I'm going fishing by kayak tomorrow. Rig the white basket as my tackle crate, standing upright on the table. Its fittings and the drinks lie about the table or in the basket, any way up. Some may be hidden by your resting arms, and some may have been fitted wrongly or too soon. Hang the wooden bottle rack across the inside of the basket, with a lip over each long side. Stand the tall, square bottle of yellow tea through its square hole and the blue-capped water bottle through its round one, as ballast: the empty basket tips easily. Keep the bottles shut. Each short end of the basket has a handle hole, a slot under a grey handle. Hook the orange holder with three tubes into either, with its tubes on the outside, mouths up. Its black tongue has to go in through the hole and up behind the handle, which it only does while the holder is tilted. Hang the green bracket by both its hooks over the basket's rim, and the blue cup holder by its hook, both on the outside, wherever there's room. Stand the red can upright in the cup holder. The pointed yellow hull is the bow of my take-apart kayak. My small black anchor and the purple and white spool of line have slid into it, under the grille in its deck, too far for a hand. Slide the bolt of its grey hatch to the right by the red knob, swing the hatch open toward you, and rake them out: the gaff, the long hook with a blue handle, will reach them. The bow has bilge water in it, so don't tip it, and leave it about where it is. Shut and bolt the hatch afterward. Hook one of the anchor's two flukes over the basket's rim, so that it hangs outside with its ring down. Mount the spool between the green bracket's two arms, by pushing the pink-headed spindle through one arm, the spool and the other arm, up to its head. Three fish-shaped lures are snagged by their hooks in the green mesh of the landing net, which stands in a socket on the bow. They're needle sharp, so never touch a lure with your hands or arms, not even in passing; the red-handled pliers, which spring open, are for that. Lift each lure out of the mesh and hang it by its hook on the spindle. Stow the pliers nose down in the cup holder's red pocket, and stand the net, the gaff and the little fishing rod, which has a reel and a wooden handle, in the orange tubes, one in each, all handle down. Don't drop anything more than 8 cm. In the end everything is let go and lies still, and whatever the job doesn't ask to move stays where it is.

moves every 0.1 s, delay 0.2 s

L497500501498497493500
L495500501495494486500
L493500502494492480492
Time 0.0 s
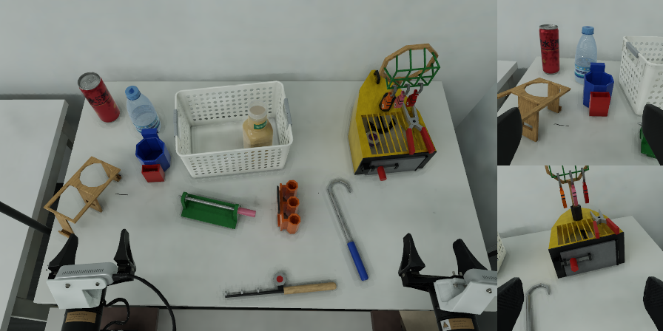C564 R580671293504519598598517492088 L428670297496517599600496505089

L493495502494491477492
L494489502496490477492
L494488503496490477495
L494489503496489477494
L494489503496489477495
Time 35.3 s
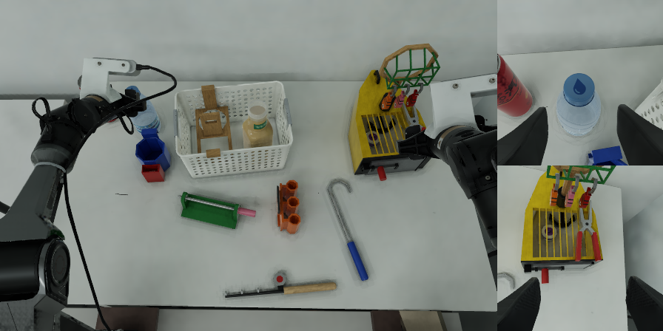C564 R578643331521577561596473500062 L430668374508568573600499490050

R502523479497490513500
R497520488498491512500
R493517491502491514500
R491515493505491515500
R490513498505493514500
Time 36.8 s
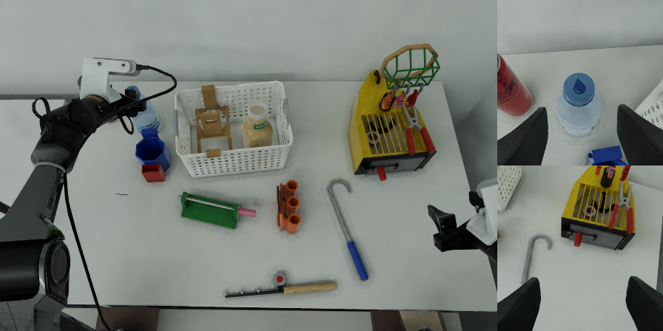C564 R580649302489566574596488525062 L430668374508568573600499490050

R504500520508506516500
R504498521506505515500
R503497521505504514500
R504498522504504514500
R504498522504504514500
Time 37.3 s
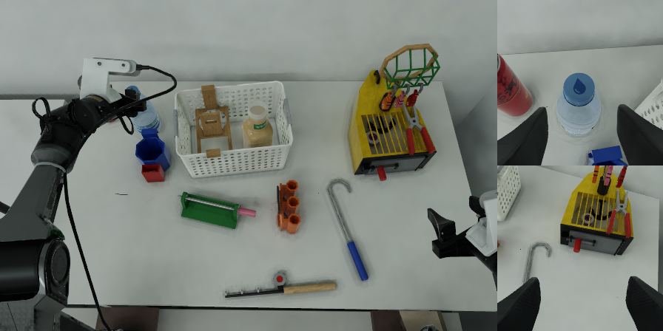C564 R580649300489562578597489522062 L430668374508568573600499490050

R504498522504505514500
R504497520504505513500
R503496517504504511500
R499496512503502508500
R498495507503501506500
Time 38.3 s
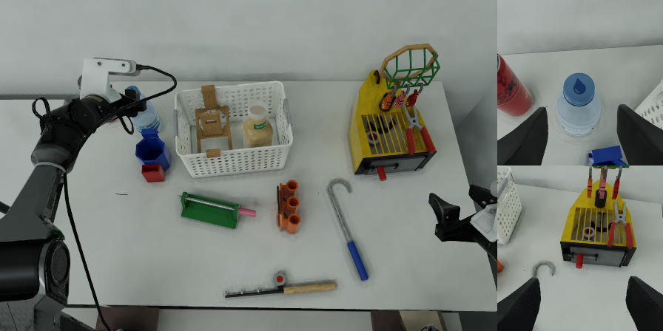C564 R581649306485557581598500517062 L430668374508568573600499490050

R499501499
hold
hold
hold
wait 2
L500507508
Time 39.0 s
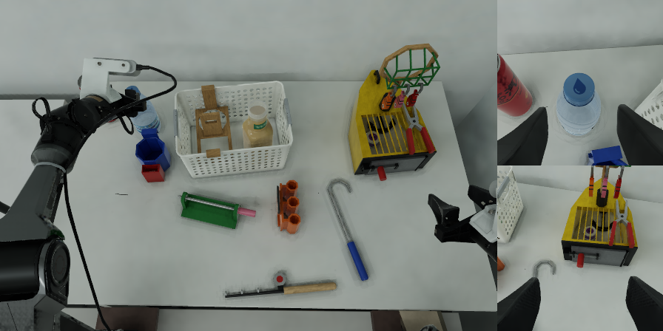C564 R581649306485557581598500518062 L430668374508568573600499490050

L501513515
L501513516
L502513516
L504510516
L504508515
L504507514
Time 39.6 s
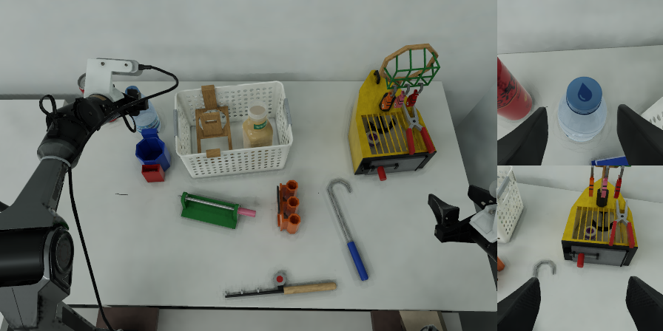C564 R581649306485557581598500518062 L429673377507568573600499491050

L504506511
L504505510
L504504510
L504503511
L504503510
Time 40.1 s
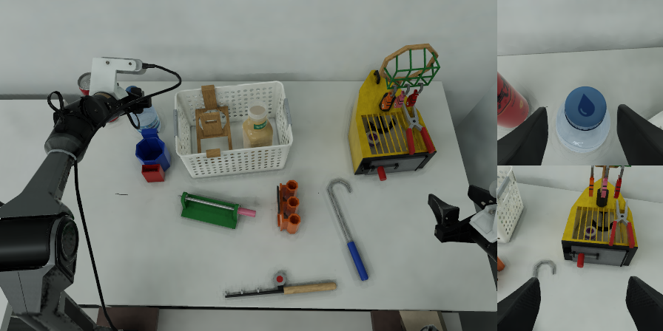C564 R581649306485557581598500518062 L429676381507569572600499491050

L504501508501501500470
L504500506501501500470
L504498504502501500484
L503498504501501500491
L502498504501501500491
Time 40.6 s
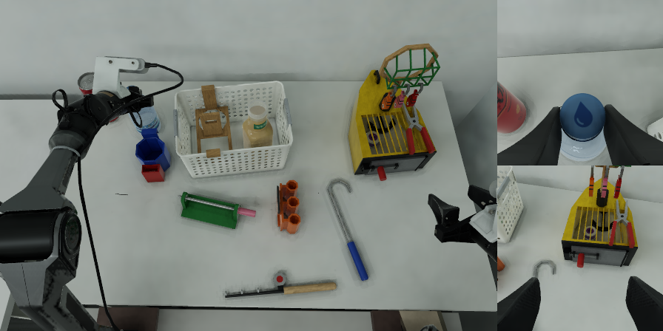C564 R581649306485557581598500518062 L430678383507569572600499491030

L502498504501501500492
L502498503
L502498502
L501498501
L501498501
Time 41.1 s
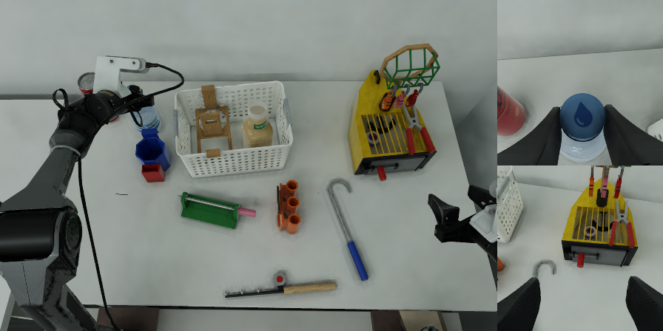C564 R581649306485557581598500518062 L430678383508568573599500490030

L501498501
L501498501
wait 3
L501486499
L501472499
L502457498
L500443498503499500490
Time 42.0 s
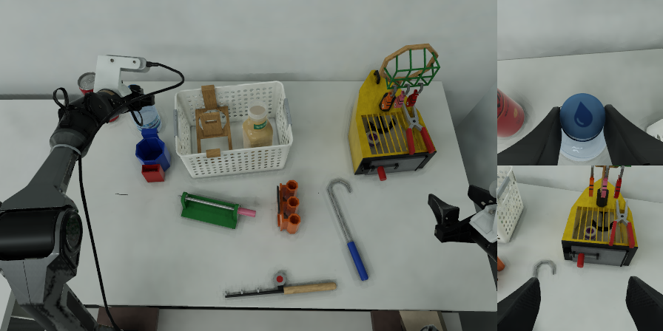C564 R581649306485557581598500518062 L431677383509570571599499489030

L501429497505499501490
L502421496506499501490
L505419494506499501490
L506420493505499501490
L514425491504499501490
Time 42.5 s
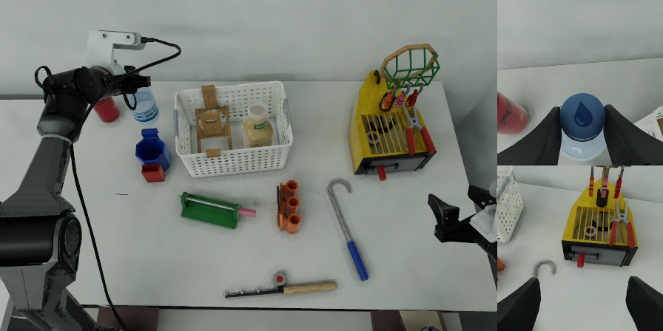C564 R581649306485557581598500518062 L433660383509571570599498489030

L521430490504499501490
L530448492504499500490
L534465493503499500490
L528478495503498500490
L528486497503498501490
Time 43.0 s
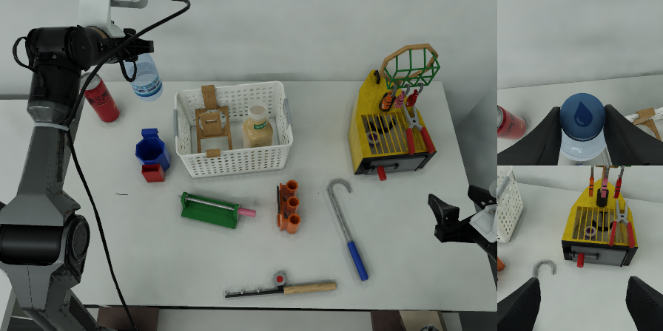C564 R581649306485557581598500518062 L445635381510569571599498488030

L529487498504498501490
L525487499504498501490
L528486498505498501490
L527486498505497501490
L525486499506497502490
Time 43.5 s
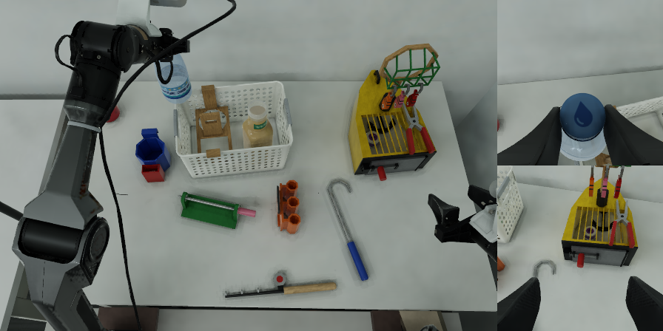C564 R581649306485557581598500518062 L459635379511571570599497487030

L520486500506497502490
L513486500506497502490
L508485500506497502490
L504484501506497502490
L501483501506497502490
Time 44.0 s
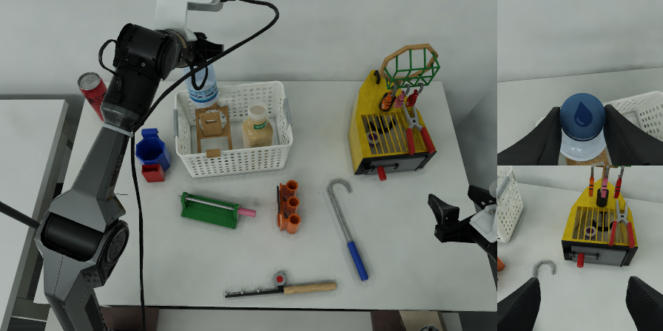C564 R581649306485557581598500518062 L472636377511571570599497487030

L497486502506498502490
L493488502506498502490
L492491503506498503490
L492491503506497502490
L492487502507498502490
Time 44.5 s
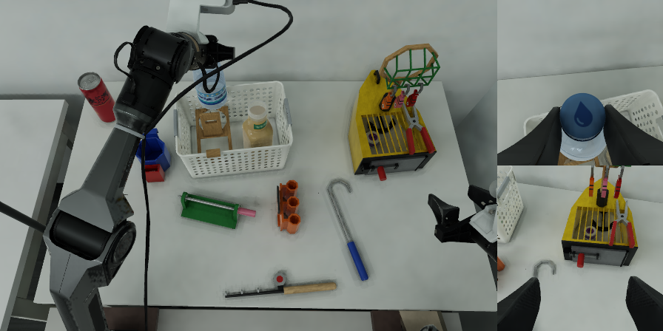C564 R581649306485557581598500518062 L476639377511572569599497487030

L491483502508498502490
L490480502508498502490
L490477502508498502490
L490476501508498502490
L490476501508498502490
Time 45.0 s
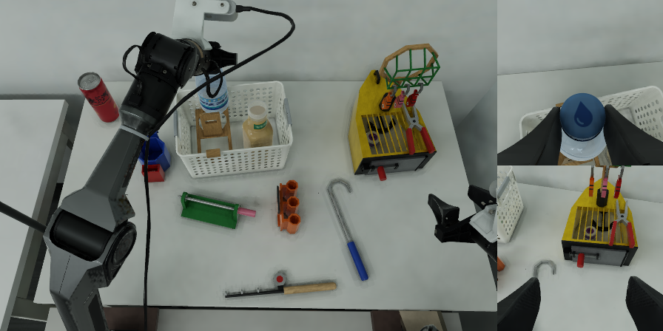C564 R581649306485557581598500518062 L477642377511573568599497488030

L489476501508498502490
L491479501507499502490
L494485501505499501490
L496494502
L498499502
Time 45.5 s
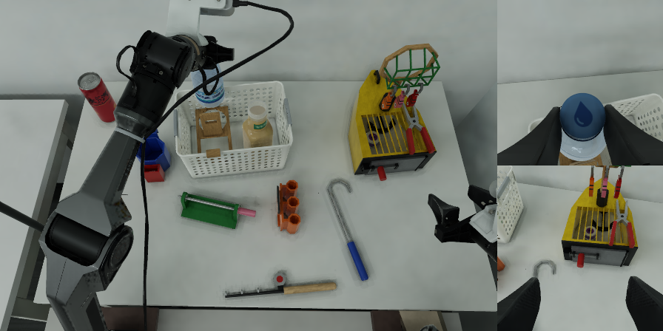C564 R581649306485557581598500518062 L475637377509569572599499489030

hold
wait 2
L500506497
L500511494499500501490
L500517494
L500519496
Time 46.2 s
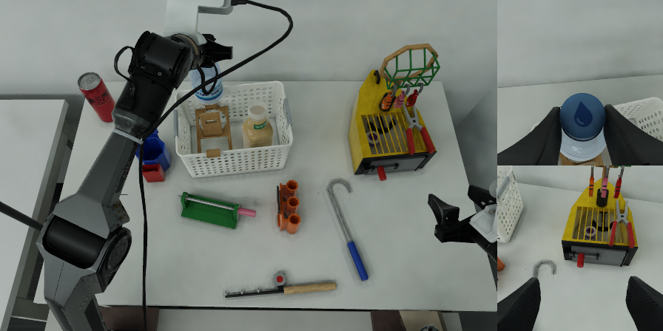C564 R581649306485557581598500518062 L475636377509567573599499489030

L502521498
L502521499
L502522499
L503522498
L503522498
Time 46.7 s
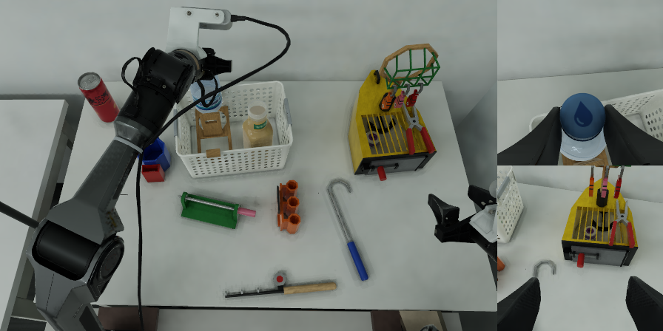C564 R581649306485557581598500518062 L474645376508568573599500490030

L503522498
L502522499
L502522499
L502522499
L502523498
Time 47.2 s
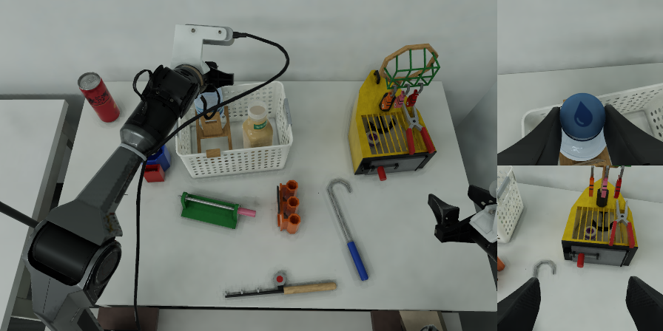C564 R581649306485557581598500518062 L474653376508568573599500490030

L502523498
L501523498
L501523499499501501490
L501524499
L501525499
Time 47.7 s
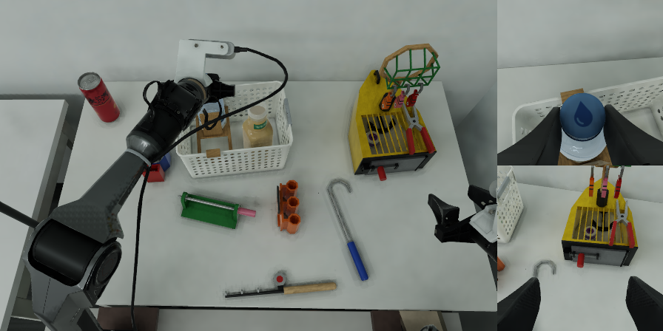C564 R581649306485557581598500518062 L474661376508567574599500490030

L501529499497500501490
L500530498496500501490
L500532498495500502490
L499535497494500502490
L499538496493499502490
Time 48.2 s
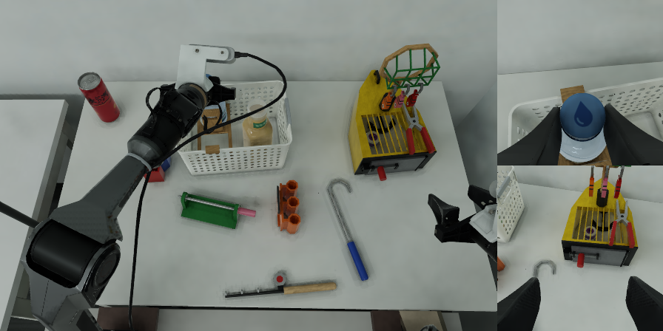C564 R581649306485557581598500518062 L475662377510563577599499488030

L498539496492499502490
L498542495491498502490
L498543495491498503490
L498530496494499502490
L498518496496499502490
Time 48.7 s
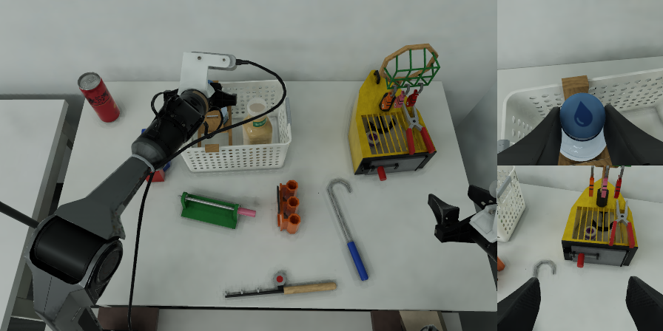C564 R581649306485557581598500518062 L475668377510565576599499488030

L498514496496500502490
L498514496496499502490
L498514496496499502490
L498514496496499502490
L498512496496500502490
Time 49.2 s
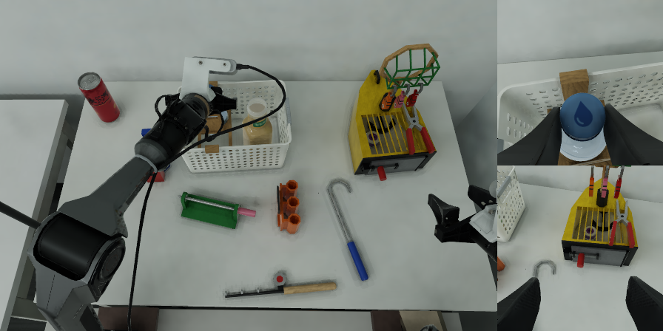C564 R581649306485557581598500518062 L475671377509565575599499489030

L498511496496500502490
L498509496497500502490
L498507497497499501490
L498505497
L499503498
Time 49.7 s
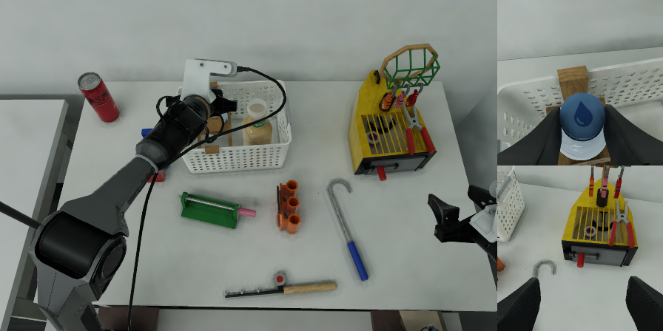C564 R581649306485557581598500518062 L475673377509567574599500488030

L499503498
L499503498
L499503498
L499503498
L499503499
L499502499
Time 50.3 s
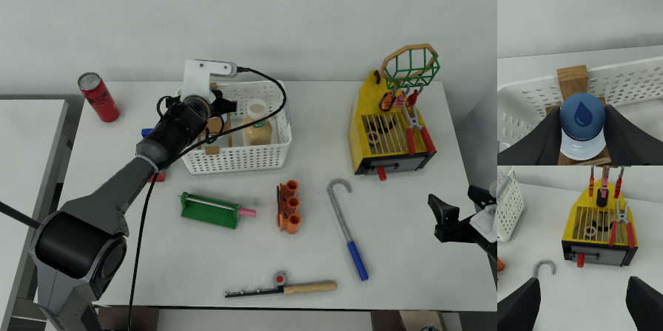C564 R581649306485557581598500518062 L475673376508567574599500489030

hold
L502495502
L502495503
L502495502
L502495502502501499516
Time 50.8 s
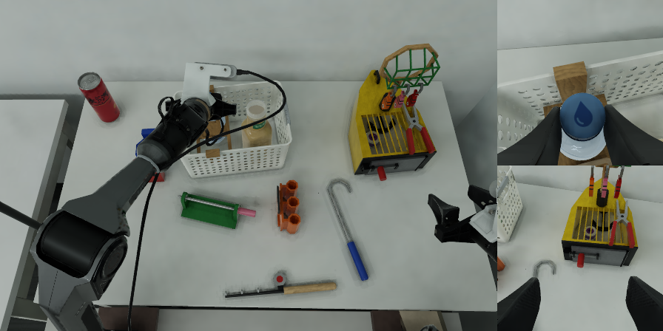C564 R581649306485557581598500518062 L474675375507569572599501490030

L502495502502501499516
L501496502502501500510
hold
L499503500
L499503500
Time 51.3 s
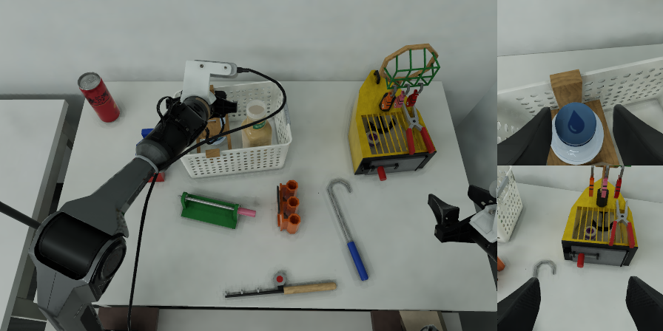C564 R581649306485557581598500518062 L475673376508567574599500489044

L498495490
L497485479
L499479467498499498500
L502478459497498495500
L508483458497498493508
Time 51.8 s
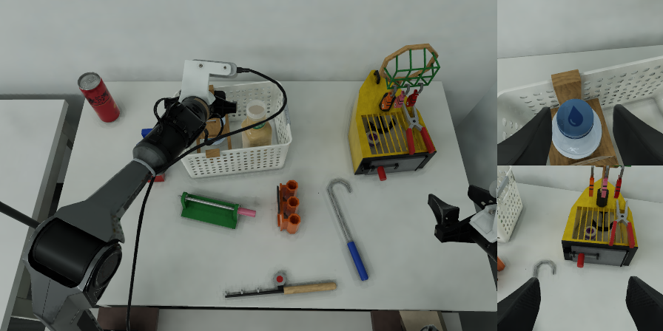C564 R581649306485557581598500518062 L475669373509566574599500488044

L513489459497498492507
L514495465497498492500
L517497468498498495506
L520496469499498497506
L523496469500498498500
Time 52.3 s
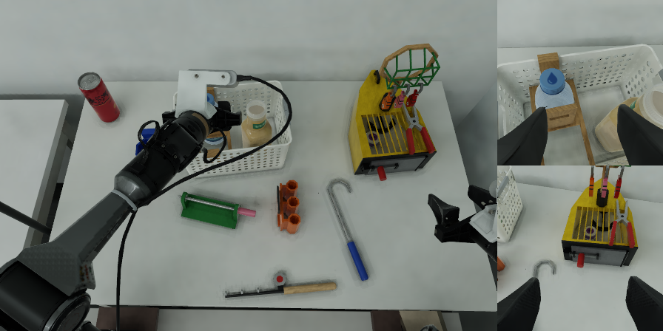C564 R581649306485557581598500518062 L480658358515564575599490488052

L514501479
L517506488500498503505
L523510494500498506505
L519512497500498506500
L516518505499498507500
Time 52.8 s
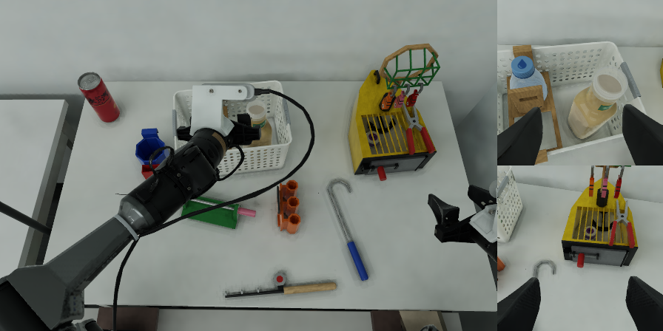C564 R581649306485557581598500518062 L490652348518561577598486488059

L511523511498497508500
L510525513497497509500
L507524511497497509500
L503521509498497508500
L500519508498497507500
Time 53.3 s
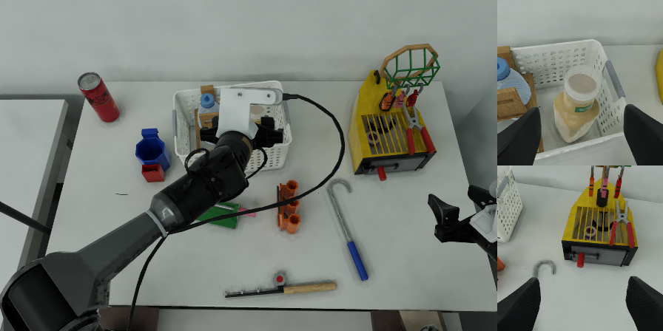C564 R581649306485557581598500518062 L499655349516561578599491487061

L499518507498497507500
L498517507498497507500
L497517507498497507500
L497517507498497507500
L496516506498497506500
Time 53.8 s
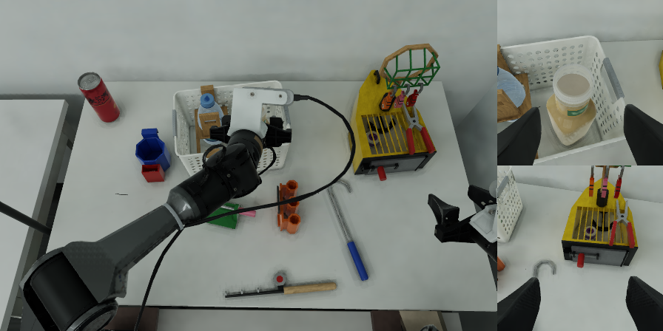C564 R581649306485557581598500518062 L501658351514562577599493487061

L495514505498497506500
L493512503498497506500
L493511503498497506500
L492511502499497506500
L493511502499497505500
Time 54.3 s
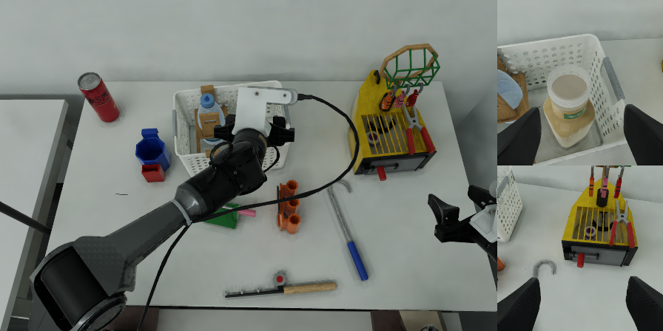C564 R581649306485557581598500518062 L503660352513562577599495487061

L493511501498498505500
L493510501498498504500
L495507500499498503500
L496504500
L497502500
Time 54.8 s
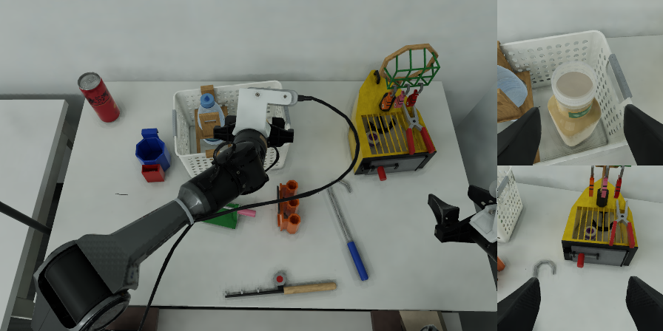C564 R581649306485557581598500518062 L501662353510563577599498489061

L499502500
hold
hold
hold
hold
hold
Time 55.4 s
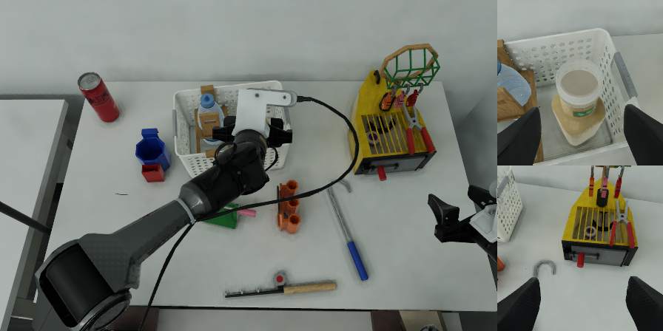C564 R581649306485557581598500518062 L501662353509564577599499490061

L501507508
L501512515
L502511516
L502507517
L503502516
L503500515502501498500
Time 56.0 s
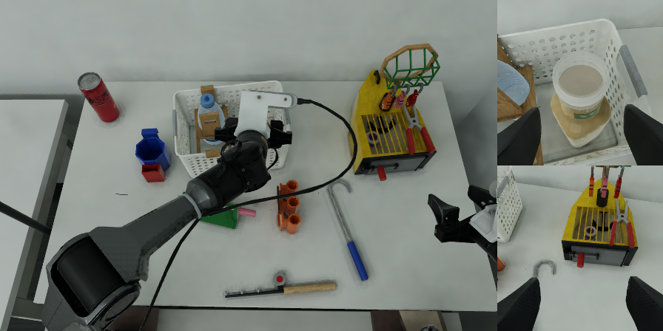C564 R581649306485557581598500518062 L501669356507565575599501490061

L502499514502501498500
L502497512502501498500
L502496511502501498500
L502496510502501498500
L502496510502501498500
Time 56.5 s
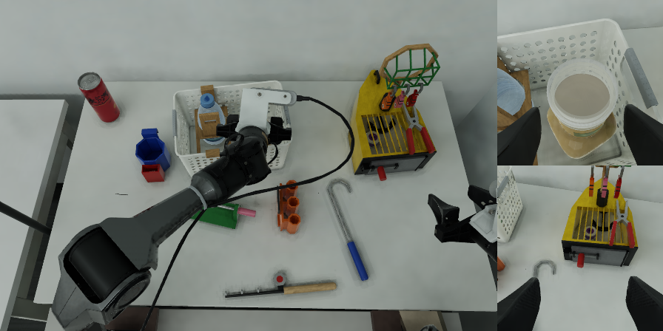C564 R581649306485557581598500518062 L501672360507565575599501490061

L502496510
L502493508502501498469
L502491506502501498469
L502490505502501498483
L502490504502501498490
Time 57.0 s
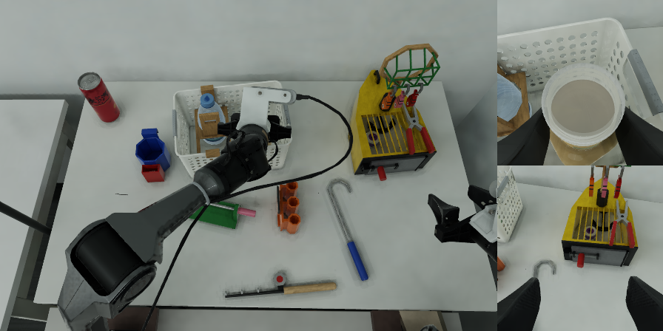C564 R581649306485557581598500518062 L501674362507566575599501490044

L502490504502501498490
L502489504502501498490
L502490504502500498490
L502491503502500498490
L501491502502500498490
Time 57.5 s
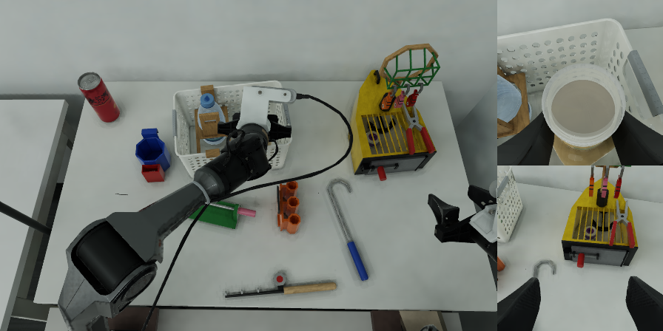C564 R581649306485557581598500518062 L501674362507566575599501490041

L501492501
L501492501
L501492501
L501493501
L502493500
L502493500
L502494500
L502494500
L501495500
L501496500
L501497500
L500497500
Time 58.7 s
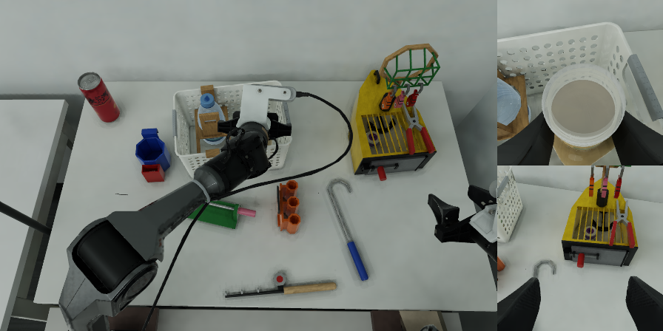C564 R581649306485557581598500518062 L502674363508565575599500490041

L500497500
L500498500
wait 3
L500488501501502500490
L499475501501503500490
L499463501501505500490
L497456500500505501490
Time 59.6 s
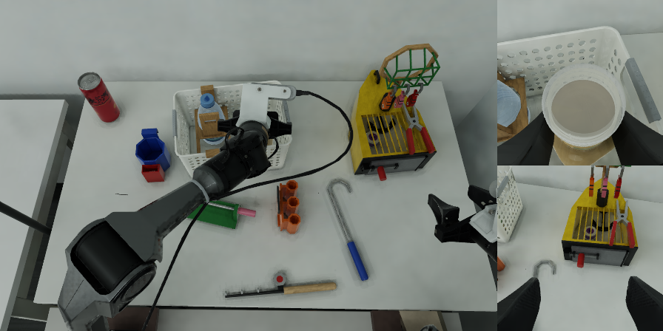C564 R581649306485557581598500518062 L502670363509564576599499488041

L494452499500506501490
L492450497500508501490
L493448497500511501490
L494446497500512500490
L495445497501513500490
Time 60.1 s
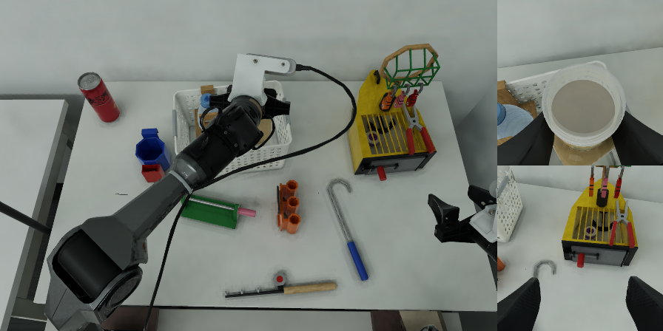C564 R581649306485557581598500518062 L500650363515564575598500480041

L497445496502513499490
L490453494502513498490
L483460493502512498490
L476476492502510497490
L476488493502508497490
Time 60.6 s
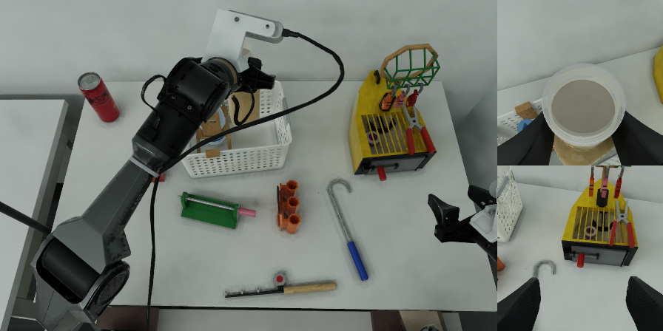C564 R581649306485557581598500518062 L494630362523565572595502468041

L485496496502506496490
L492501500502505496490
L497502502502505494490
L500502503502505494490
L502501504503505493490
